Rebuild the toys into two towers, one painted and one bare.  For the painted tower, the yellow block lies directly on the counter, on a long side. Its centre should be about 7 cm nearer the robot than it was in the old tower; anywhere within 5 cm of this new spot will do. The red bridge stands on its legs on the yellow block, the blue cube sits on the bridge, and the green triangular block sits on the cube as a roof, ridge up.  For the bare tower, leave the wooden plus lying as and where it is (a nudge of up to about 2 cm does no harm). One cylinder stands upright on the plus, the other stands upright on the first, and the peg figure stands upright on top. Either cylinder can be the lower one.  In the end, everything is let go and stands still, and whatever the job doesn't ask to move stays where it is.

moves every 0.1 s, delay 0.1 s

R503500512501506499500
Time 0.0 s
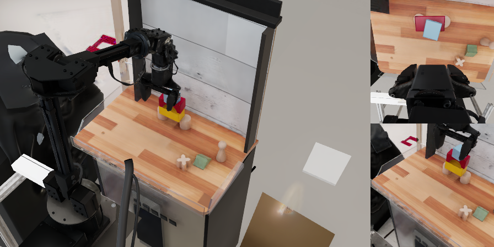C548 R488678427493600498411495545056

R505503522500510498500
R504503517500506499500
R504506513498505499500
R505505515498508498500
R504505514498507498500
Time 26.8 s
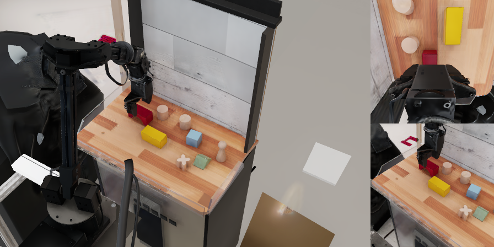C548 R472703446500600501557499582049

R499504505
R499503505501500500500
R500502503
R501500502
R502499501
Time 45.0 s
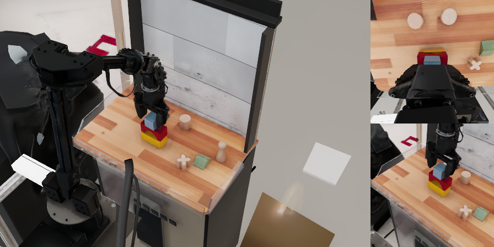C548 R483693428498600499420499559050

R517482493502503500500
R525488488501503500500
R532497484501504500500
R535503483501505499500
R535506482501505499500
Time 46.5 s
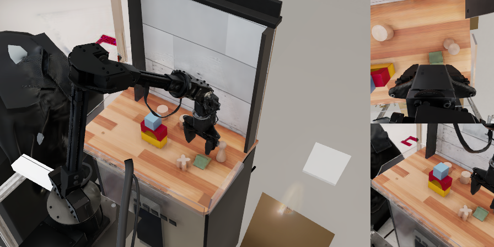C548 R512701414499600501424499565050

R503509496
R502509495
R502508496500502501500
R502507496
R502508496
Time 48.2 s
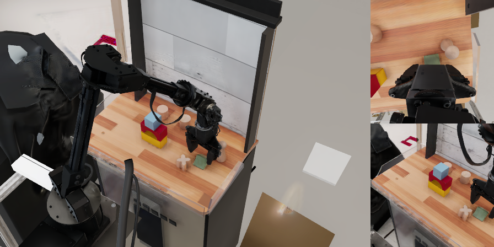C548 R513707412499600500425499566050

R500510499
R500508500
R500508500
R500508500
R500508500
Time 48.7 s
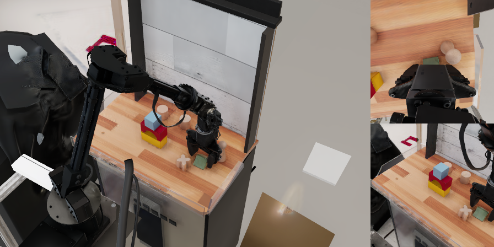C548 R514711412499600500425499566050

R499506500
R499503500
hold
hold
hold
R500501500501500500470
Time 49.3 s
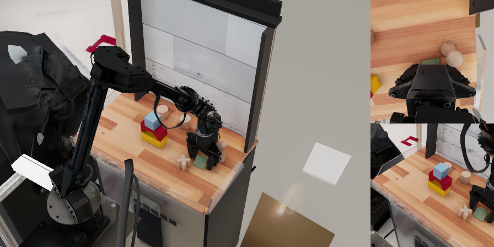C548 R514713412499600500425499566050

R499501500501500500470
R499500500500500500483
R500500500500500500492
R500500500500500500492
R500500500500500500492
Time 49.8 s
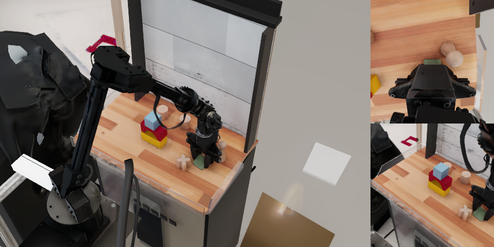C548 R514713412500600501425499566029

R502488502
R503476504501500499490
R497465507502501499490
R491459510502502499490
R481460514500502498490
R471464517499501498490
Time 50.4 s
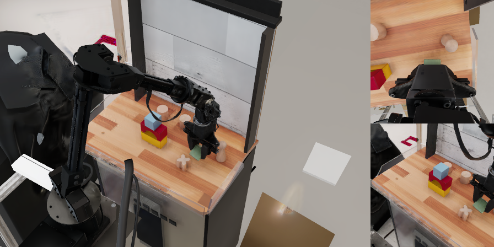C548 R510700413498600500429498571029

R468472519
R469478519500499499490
R470482517499500499490
R472483518500499498490
R474485518500499498490
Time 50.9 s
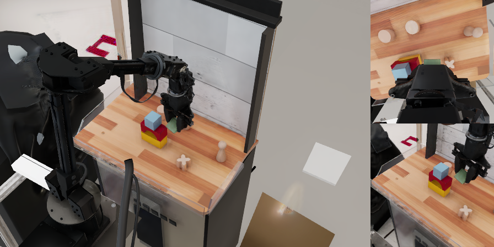C548 R497689421499600501432498573029

R478487516
R483489513500499498490
R490492508
R492498505
R492501505
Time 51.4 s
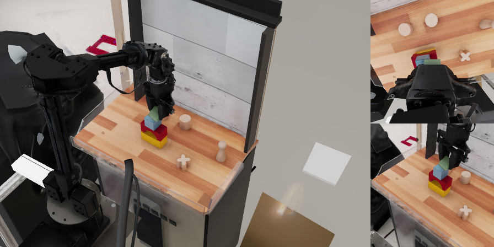C548 R487686426498600500433498574029

R491502505499499499490
R493502505
R495502504
R496503503
R496504503500500500490
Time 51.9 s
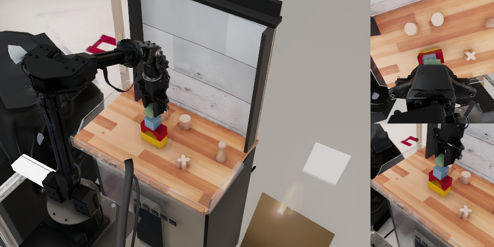C548 R485686428499600501433498574029

R495506502
R496505502
R497502501
R498500501
hold
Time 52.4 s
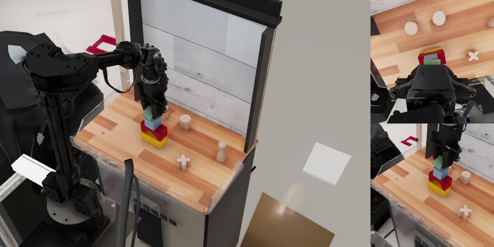C548 R484688429499600501433498574029

hold
hold
hold
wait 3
R500503500
R500506500
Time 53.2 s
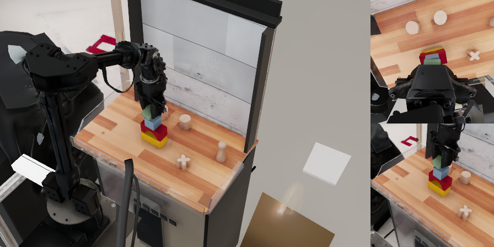C548 R483688429499600501433498574029

R500508500
R500507499
R500504500
hold
hold
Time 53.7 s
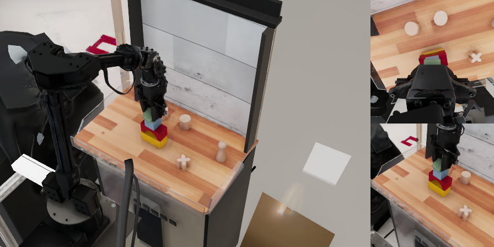C548 R483691429499600501433498574029

hold
hold
R500500500500500500522
R500499500500500500522
R500484501501500500514
R500470502
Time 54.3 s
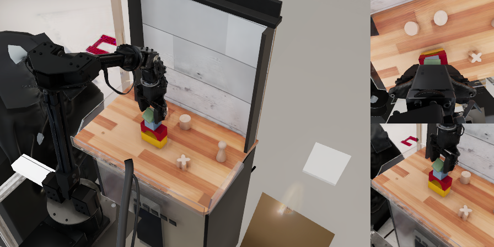C548 R483691429499600500433499574048

R500473504
R502480508
R503492514500495500500
R505498522500490500500
R506507529499488501500
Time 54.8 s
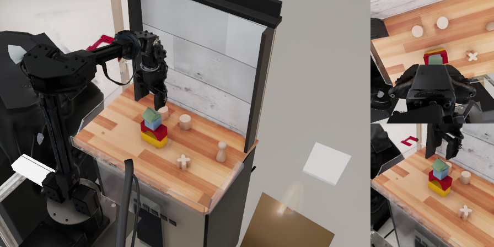C548 R484682433499600502431498572049

R506513531498488501500
R506512527499490500500
R504519522500490500500
R504524519501489500500
R504522514500491500500
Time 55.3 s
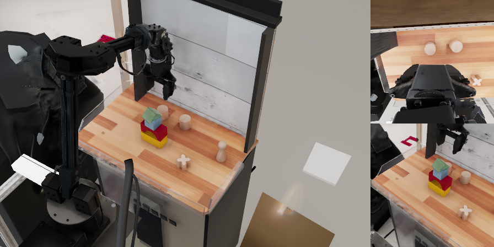C548 R487689446499600501418499557049

R502520507500494500500
R501519503500494500500
R499517501499494500500
R499514500499495500500
R499511500500496500500
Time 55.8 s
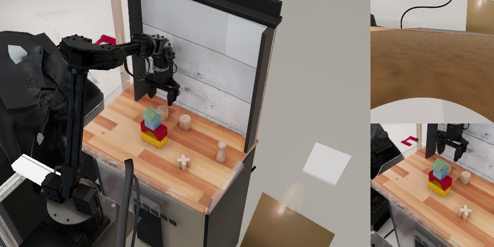C548 R488698450499600501412499547049

R500509499500497500500
R500508500
R500508500499497501500
R500507500499496501500
R500508499
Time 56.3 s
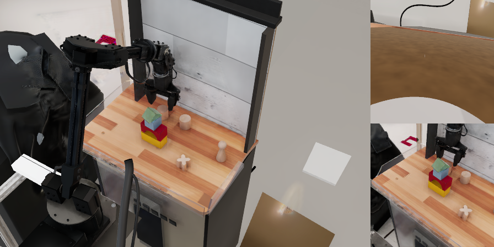C548 R488703450499600500409499542049

R500505500
hold
hold
hold
hold
R500506500
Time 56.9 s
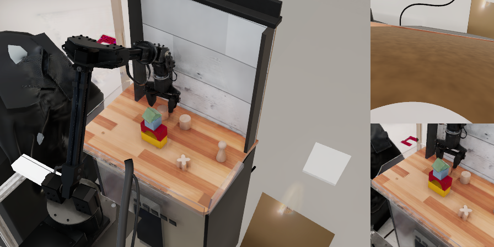C548 R488704450499600500409499541049

R500511500
R500513499
R500510499
R500508499
R499508499
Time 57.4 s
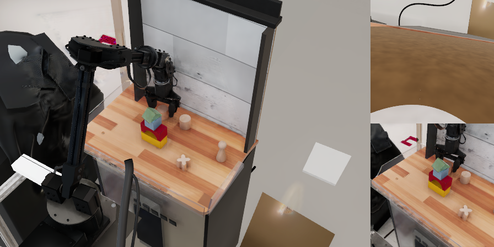C548 R488709450500600500409500541049

R499508499
R499507500
R500505500
R499503500
hold
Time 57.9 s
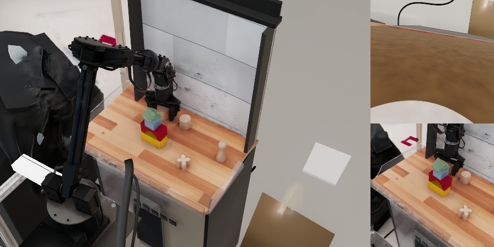C548 R488712450500600500409500541049

hold
hold
R500500501501500500470
R500500501501500500470
R499500499500500500483
R500500500500500500491
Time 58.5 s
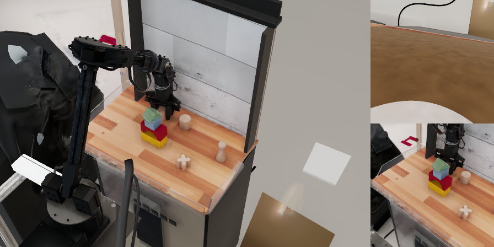C548 R488712450500600500409499541029

R500500500500500500491
R500500500500500500491
R500487501
R500474504501499500490
R500461504
R500450503
R506447500503500498490
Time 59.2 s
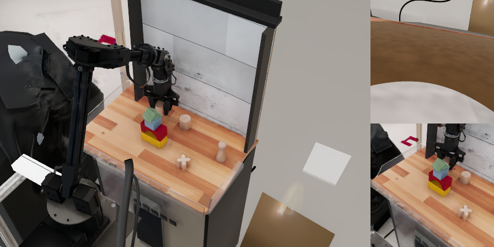C548 R487704449498600498408499540029

R512449494502501497490
R513461484
R512472478500501499490
R515480470
R515487465
